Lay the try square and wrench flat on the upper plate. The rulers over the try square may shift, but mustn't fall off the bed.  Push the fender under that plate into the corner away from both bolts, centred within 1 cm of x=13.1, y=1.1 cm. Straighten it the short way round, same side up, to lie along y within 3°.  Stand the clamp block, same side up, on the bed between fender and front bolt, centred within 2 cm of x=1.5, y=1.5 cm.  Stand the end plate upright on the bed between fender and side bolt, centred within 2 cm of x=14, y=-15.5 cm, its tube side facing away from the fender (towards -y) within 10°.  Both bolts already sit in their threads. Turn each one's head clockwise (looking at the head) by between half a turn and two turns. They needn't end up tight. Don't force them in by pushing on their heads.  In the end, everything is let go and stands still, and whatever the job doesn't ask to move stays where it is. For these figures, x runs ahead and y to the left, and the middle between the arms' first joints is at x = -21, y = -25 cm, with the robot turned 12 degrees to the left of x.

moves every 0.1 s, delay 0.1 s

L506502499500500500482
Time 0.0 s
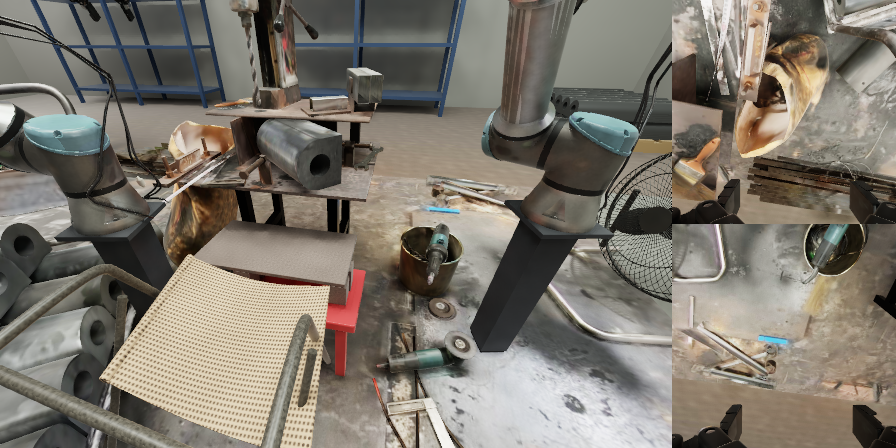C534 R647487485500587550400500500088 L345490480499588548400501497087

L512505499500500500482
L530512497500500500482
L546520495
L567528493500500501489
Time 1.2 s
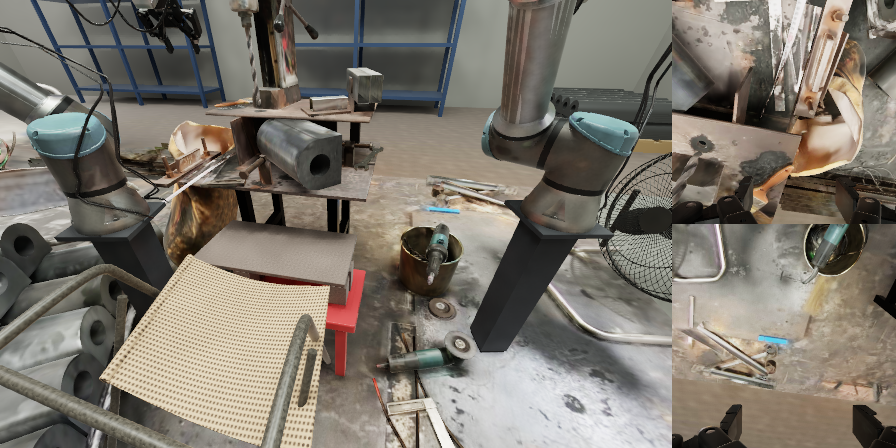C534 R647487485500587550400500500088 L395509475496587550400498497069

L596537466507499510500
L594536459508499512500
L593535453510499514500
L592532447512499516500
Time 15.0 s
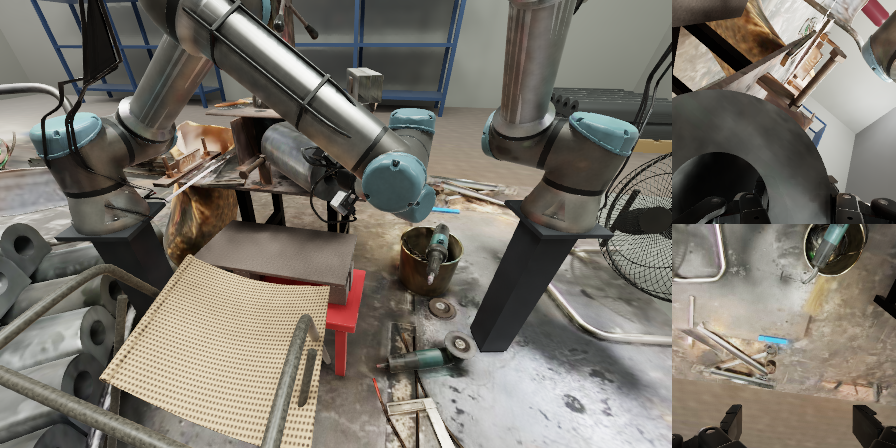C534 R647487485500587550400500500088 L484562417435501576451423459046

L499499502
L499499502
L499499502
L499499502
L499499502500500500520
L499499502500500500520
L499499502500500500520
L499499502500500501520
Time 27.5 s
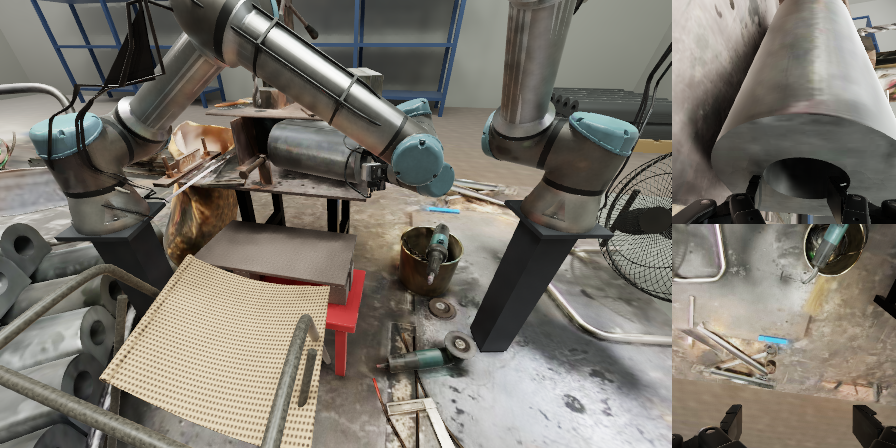C534 R647487485500587550400500500088 L519575447463521590498402522056

L498497506
L498497505
L497497505
L497497504
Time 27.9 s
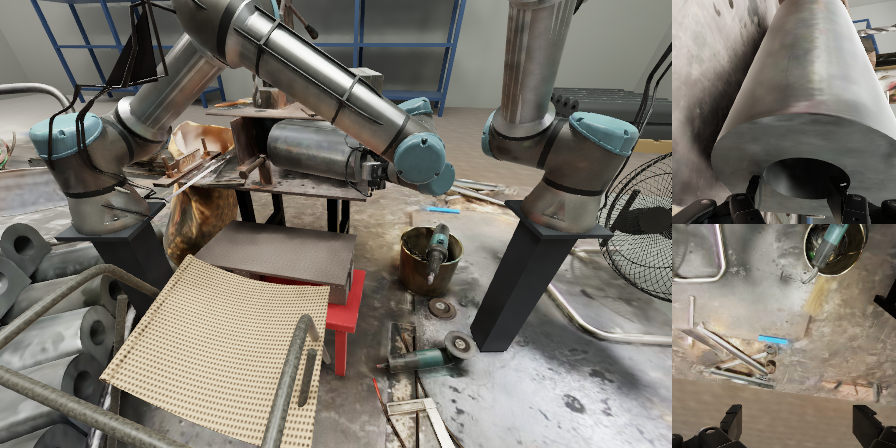C534 R647487485500587550400500500088 L519575447461521590498402522056

L497497503
L497496503
L498496502
L499496502
L500496501
L500496501
L500496501
L500496501
L500496501
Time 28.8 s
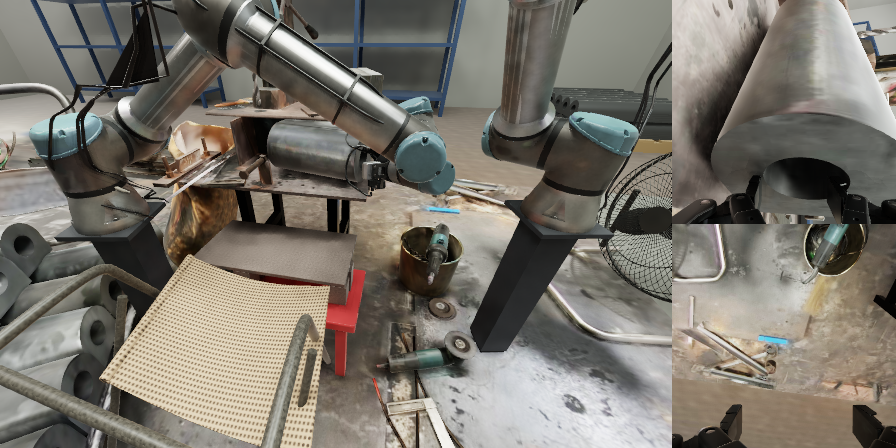C534 R647487485500587550400500500088 L519575448461521590497402522056

L500496501
L500496501
L500496501
L500496501
L500496501
L500496501
L500496501
L500496501
L499496502
L499496502
L497497503
L496497503
L493497504
L491496505
L489496506499500500500
L489496506
L488495507
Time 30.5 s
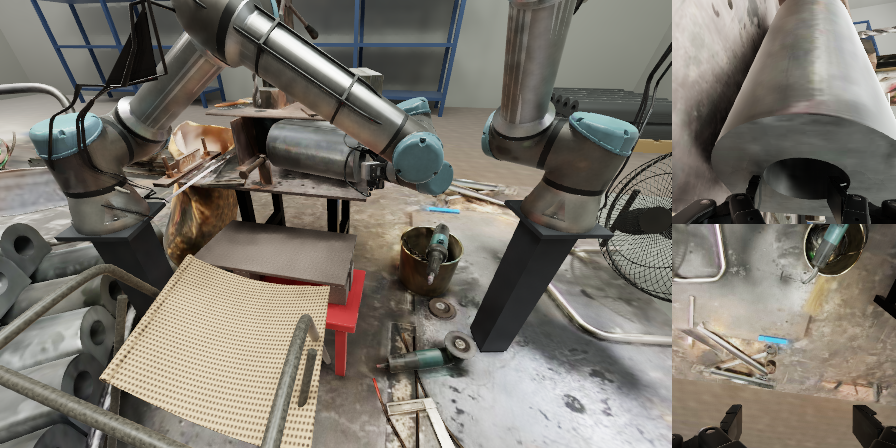C534 R647487485500587550400500500088 L518575448461521590497403522056

L488493507
L486493507500500500500
L486492507
L484492508
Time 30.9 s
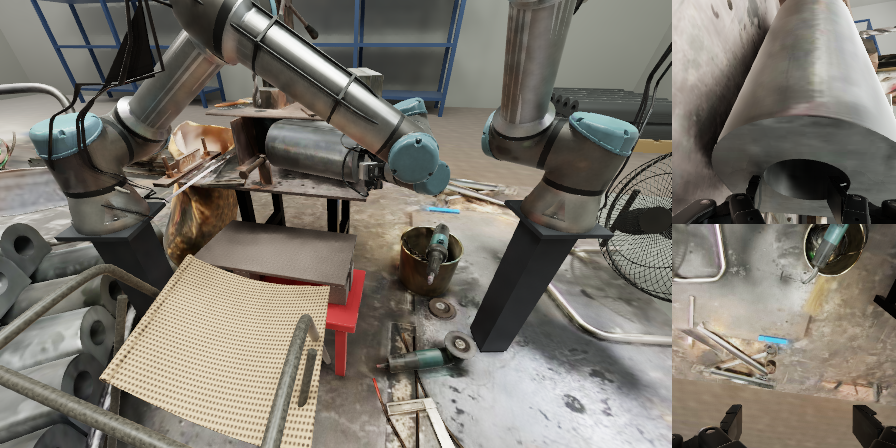C534 R647487485500587550400500500088 L517575449462522590497403522056

L485492508
L487493507500500500500
L485492508
L486492508
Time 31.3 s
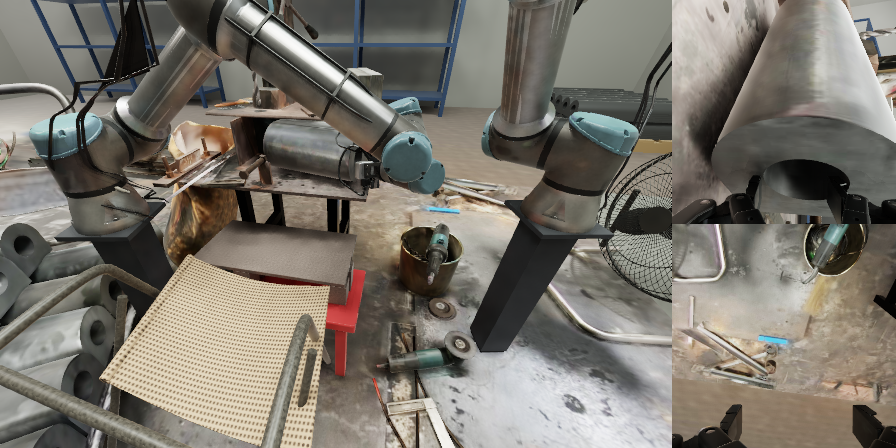C534 R647487485500587550400500500088 L514575449462521590498402522056

L487493507499501500500
L485493508
L484492508
L483492509
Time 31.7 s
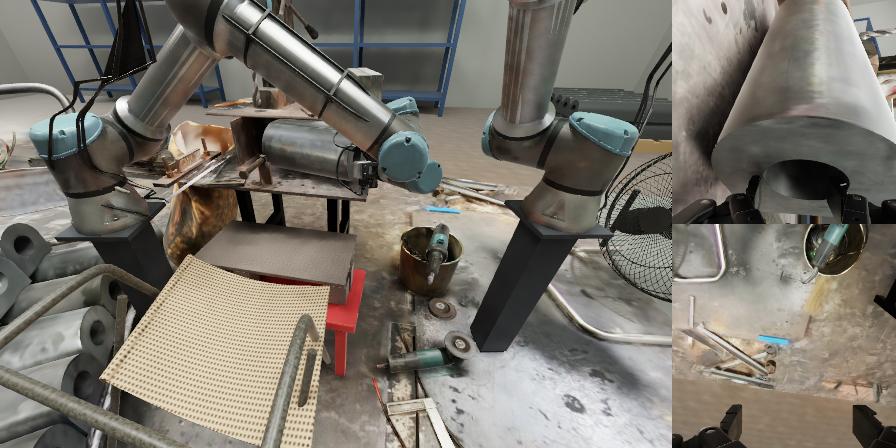C534 R647487485500587550400500500088 L513575450463521590497403522056

L484492509
L487493507
L486493507
L487493507
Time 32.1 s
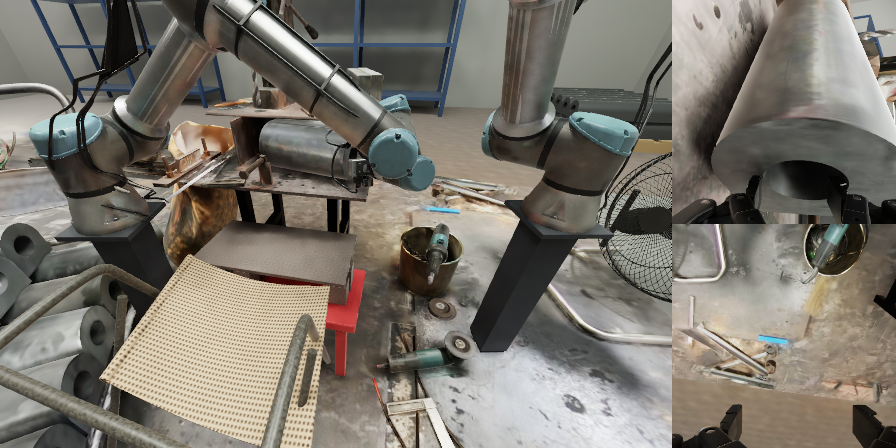C534 R647487485500587550400500500088 L510574451463522590498403523056

L488494507
L489495506
L489495507
L487495508500500501500
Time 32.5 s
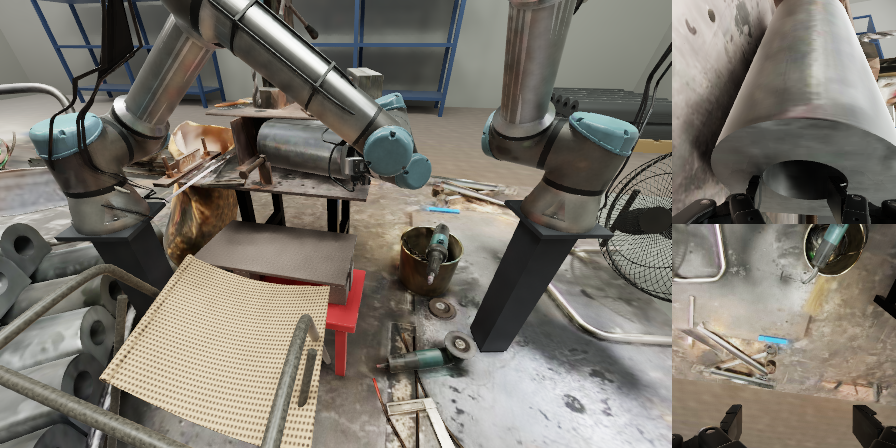C534 R647487485500587550400500500088 L509574452464522590498403523056

L486494508
L488494507
L489495506
L490495506
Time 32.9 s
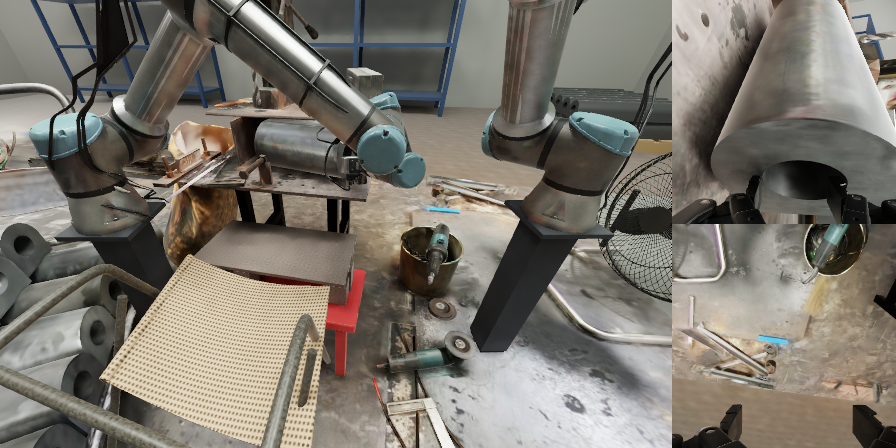C534 R647487485500587550400500500088 L507574453464522591498403523056

L489495507
L487494508
L486494509
L488494508500500500500
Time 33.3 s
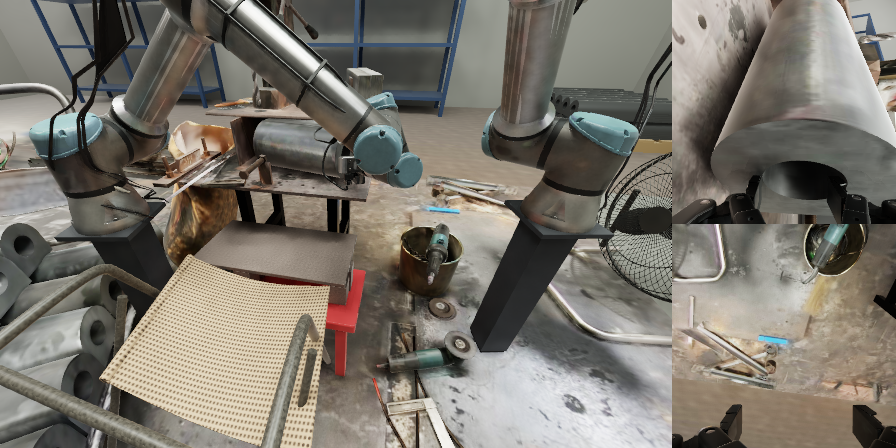C534 R647487485500587550400500500088 L505574453464522591498403523056

L487494508
L487494508
L488494508
L486494509
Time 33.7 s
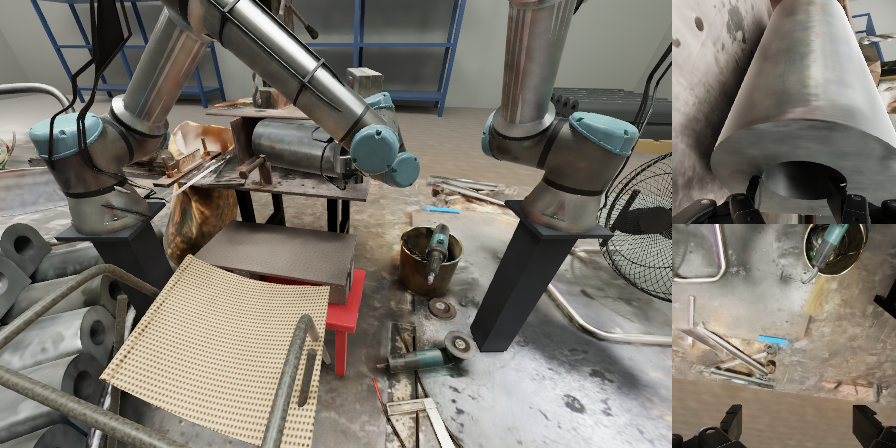C534 R647487485500587550400500500088 L504574454464522591498403522056

L485494509
L484493510
L485494510
L483493510
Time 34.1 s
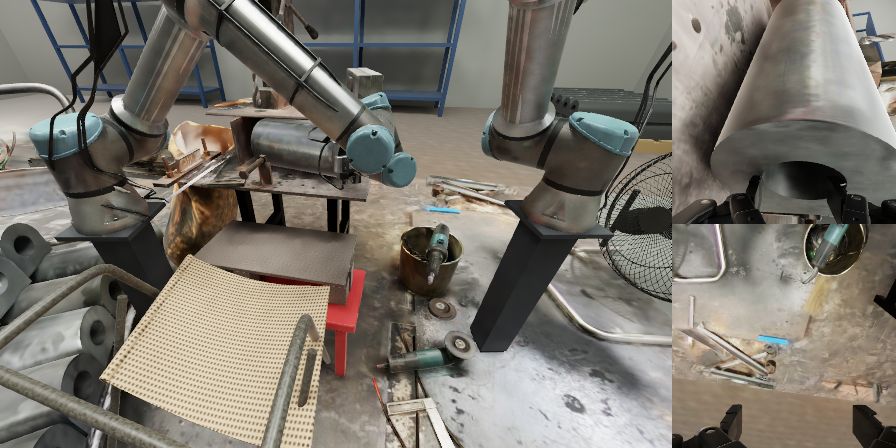C534 R647487485500587550400500500088 L503574454465521591499403522056

L481492512
L481492511
L484493510
L484493510
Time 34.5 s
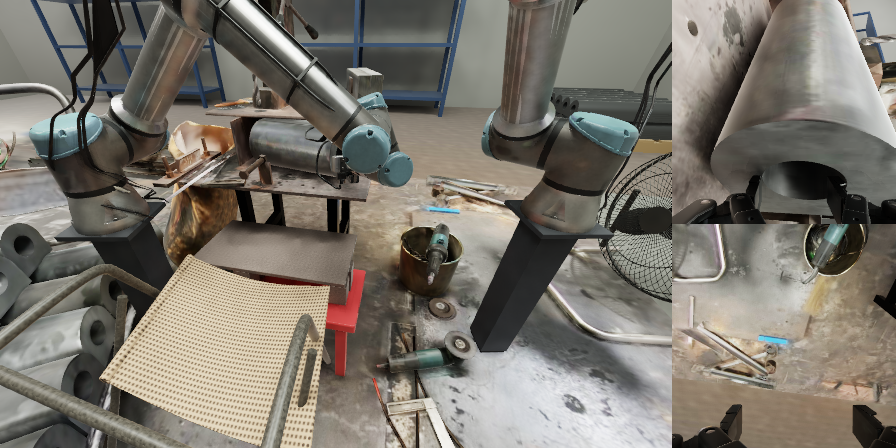C534 R647487485500587550400500500088 L501574455465522591498403522056

L485493510500500500500
L486493510
L485492510
L485493510
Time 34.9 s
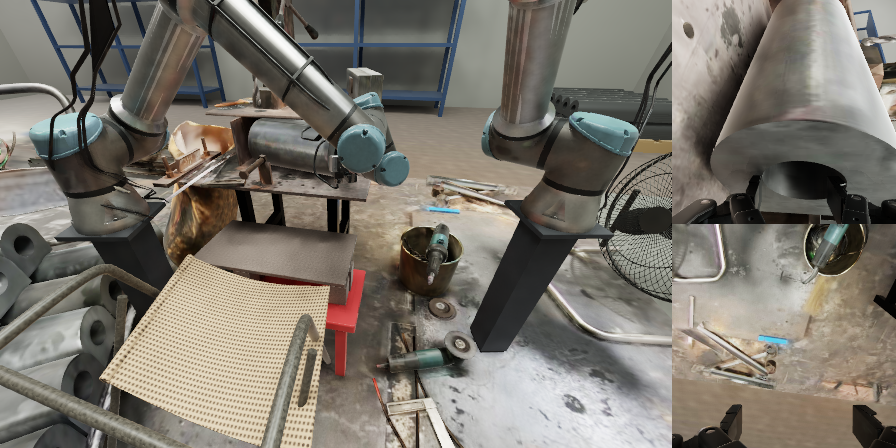C534 R647487485500587550400500500088 L499574456465521591498403522056

L487492509
L486492510
L487492509
L487492509
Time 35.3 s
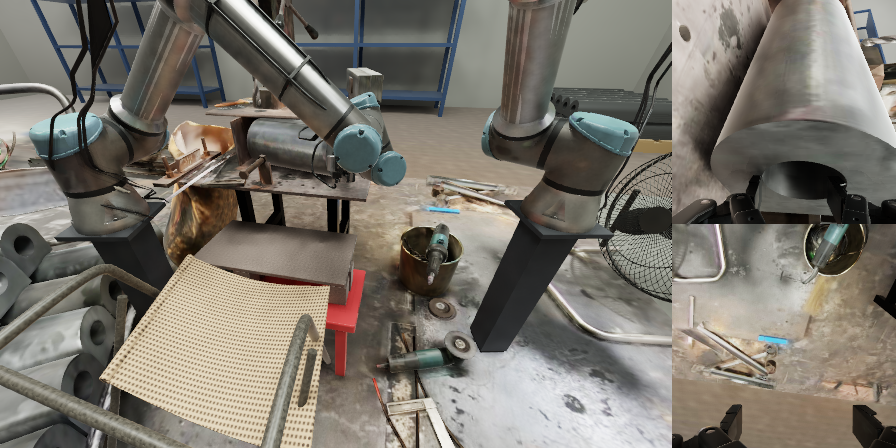C534 R647487485500587550400500500088 L499574457466521591498403522056

L487492509
L486491509
L487491509
L486491509
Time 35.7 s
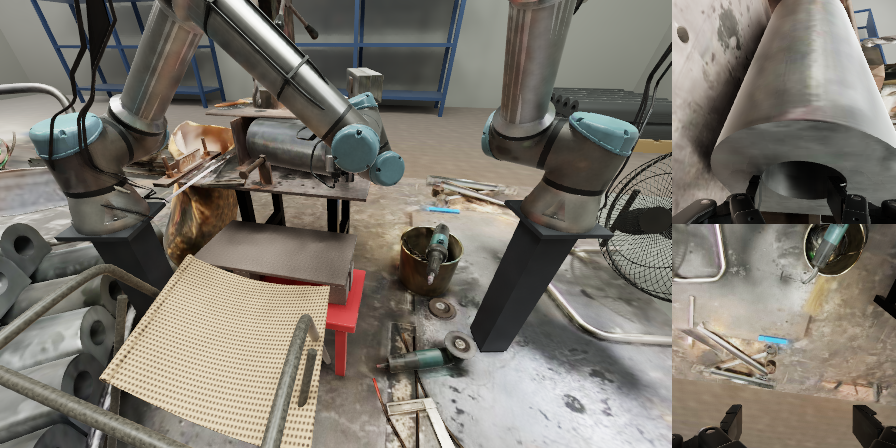C534 R647487485500587550400500500088 L498574457466522592498403522056

L500500500500500500500
L500500500
L503503499
L505506498
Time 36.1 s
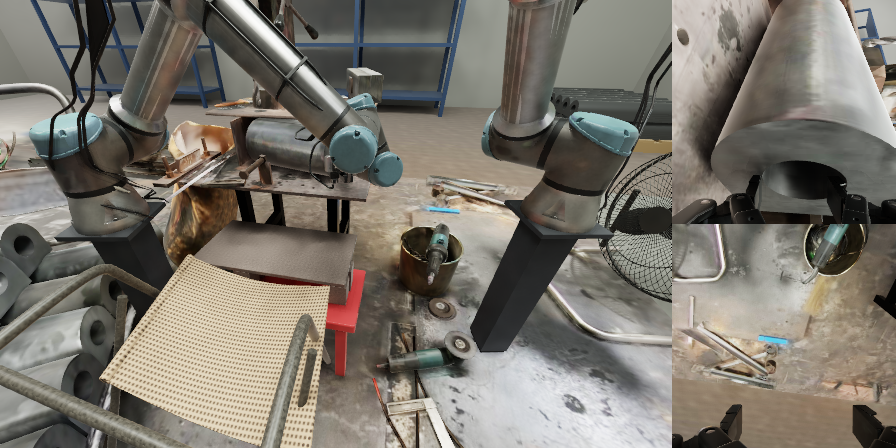C534 R647487485500587550400500500088 L498574457466521592498403522056

L507510496
L510512495
L513510493
L512508494
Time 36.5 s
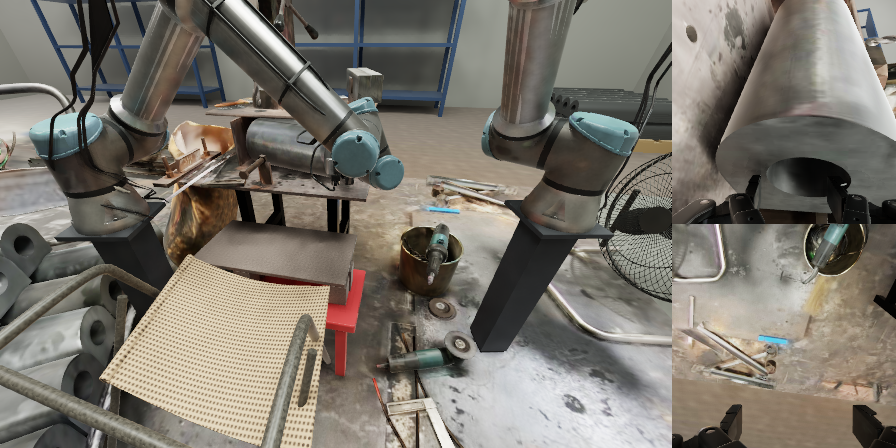C534 R647487485500587550400500500088 L499577456466521592499402522057

L509504495
L506502497
L504501498
L503500498
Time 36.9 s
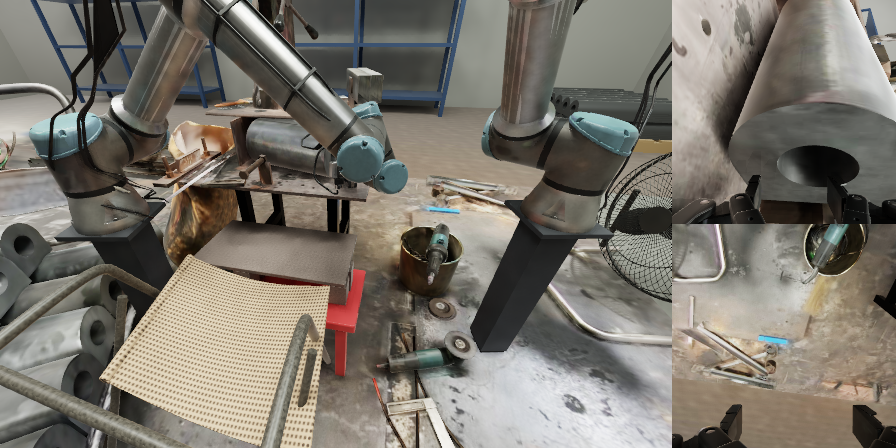C534 R647487485500587550400500500088 L501578455466521592499402522057

L502500499
L502500499
hold
hold
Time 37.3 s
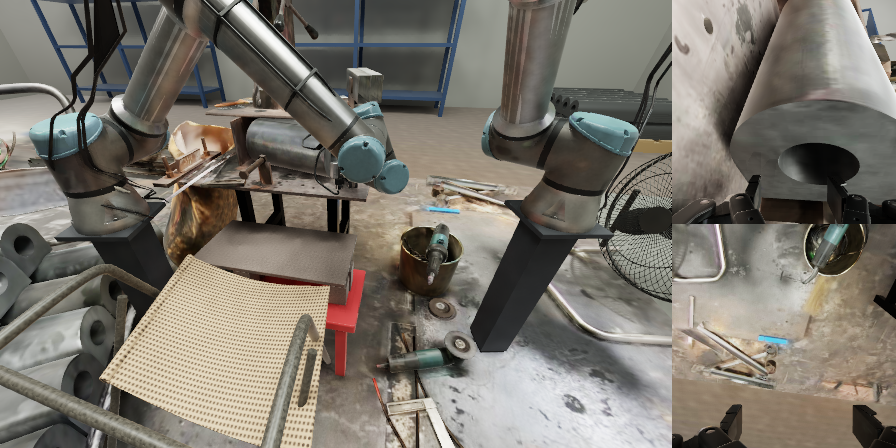C534 R647487485500587550400500500088 L501578455466521592498403522057

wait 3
L496499503499500498500
L492498505498499496500
L488496508497499494500
L484495510496498493500
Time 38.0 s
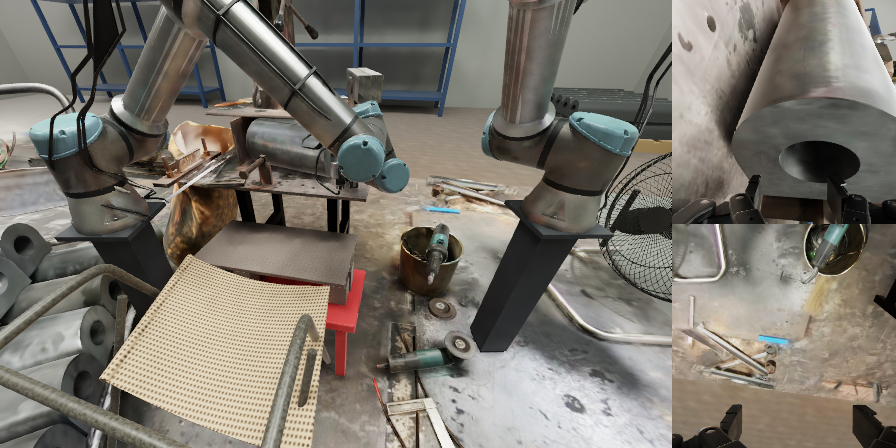C534 R647487485500587550400500500088 L501578456466523591496403523057

L487496509497499495500
L490497507498499496500
L493498504
L495499503
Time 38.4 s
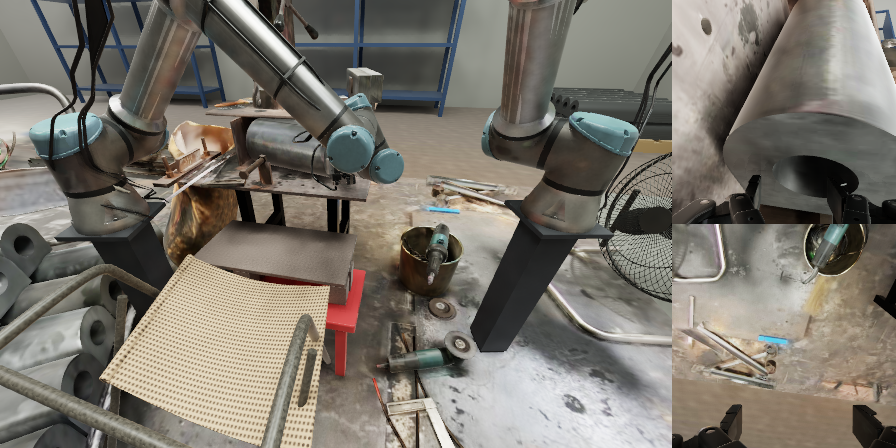C534 R647487485500587550400500500088 L498577457467527590491404525057

L496499502
L497499501
L498499501
hold
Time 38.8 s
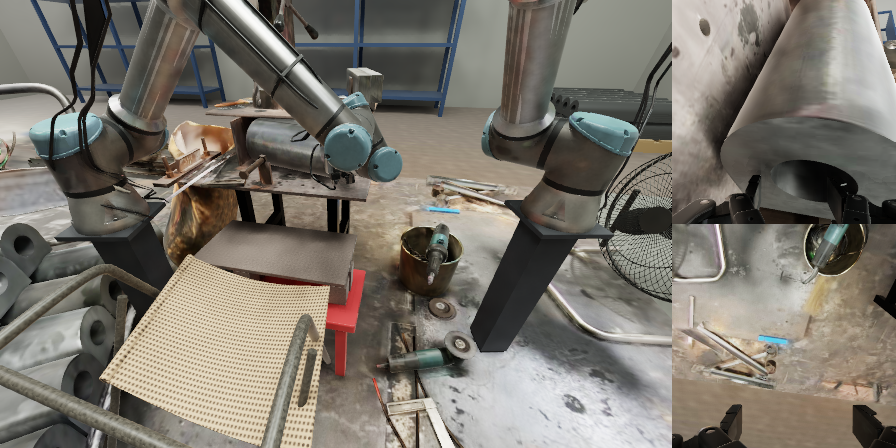C534 R647487485500587550400500500088 L498577458467527590490404525057

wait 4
L500500500
L500498500499500501500
L500498501
L499497501
L499496501501500502500
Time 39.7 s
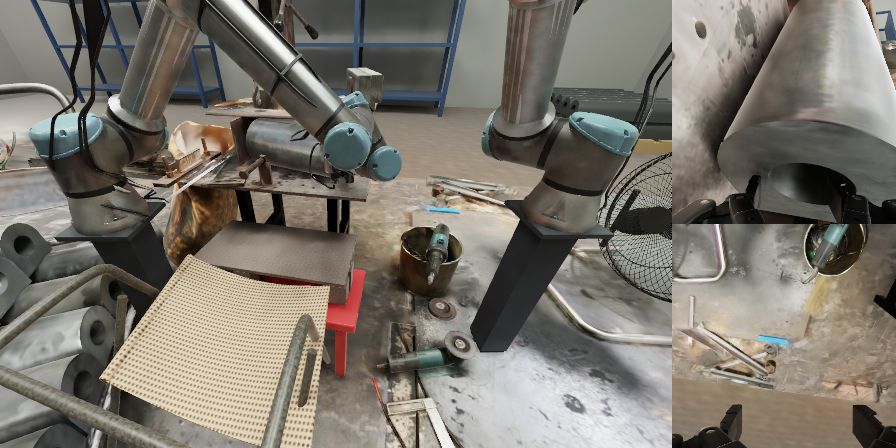C534 R647487485500587550400500500088 L497576458466527590491404526057

L499496501502500503500
L498496501503500505500
L498496502503500506500
L498497502503500506500
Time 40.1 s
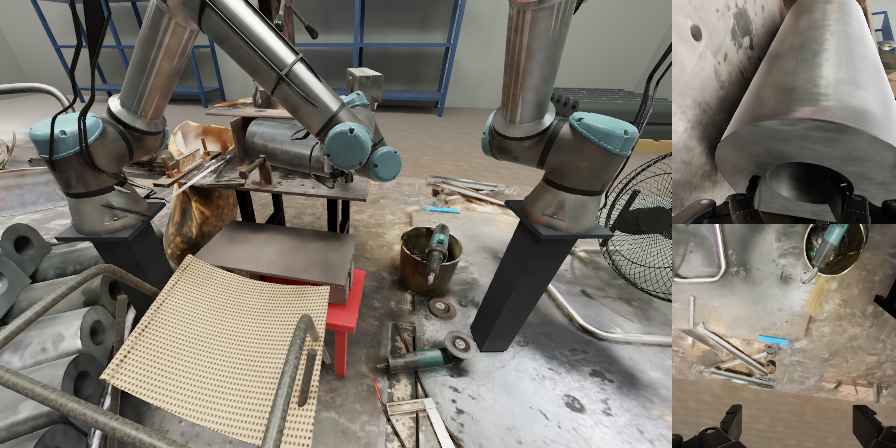C534 R647487485500587550400500500088 L497576458466525590494403525057

L497497503502500505500
L496498504502500504500
L495498505
L494499505
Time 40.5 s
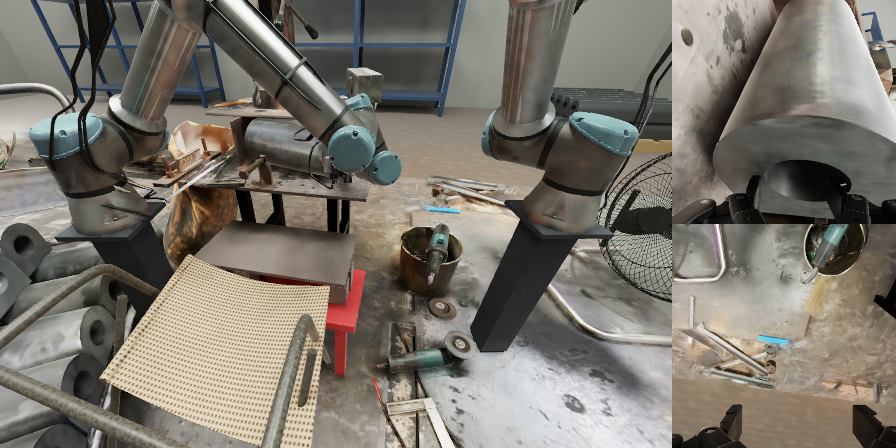C534 R647487485500587550400500500088 L496575458465523591497403523057

L493499506
L492499506
L491499506
L491498506
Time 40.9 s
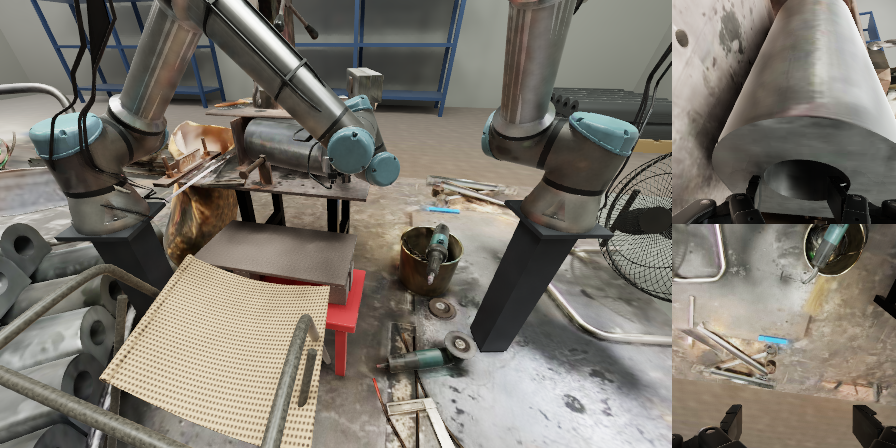C534 R647487485500587550400500500088 L496576459465522591498403523056

L490498507
L488498508
L489498507
L491497506
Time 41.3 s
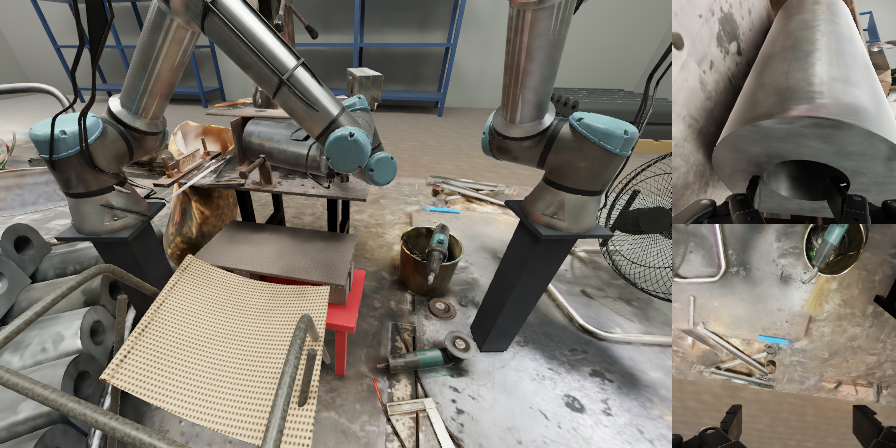C534 R647487485500587550400500500088 L494576459465522591498403522056

L489497507
L489496507500500501500
L491497506
L494497505
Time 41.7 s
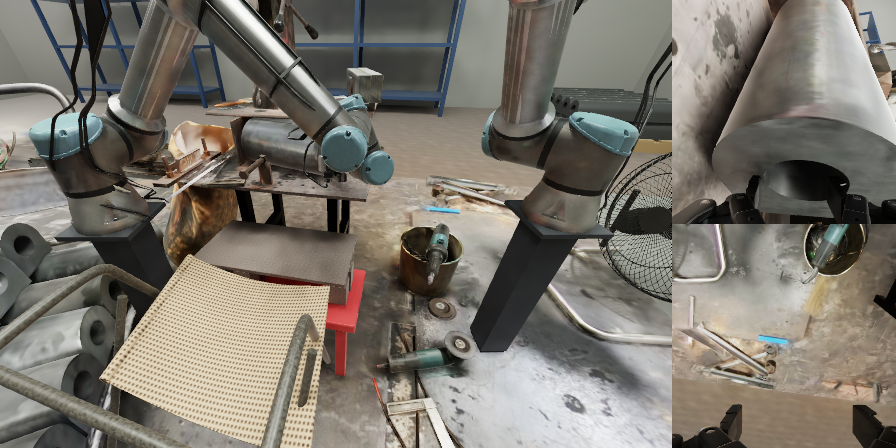C534 R647487485500587550400500500088 L493575460465522591498403523056

L496498504
L497498506500499501500
L499498508500497500500
L501498511500496500500
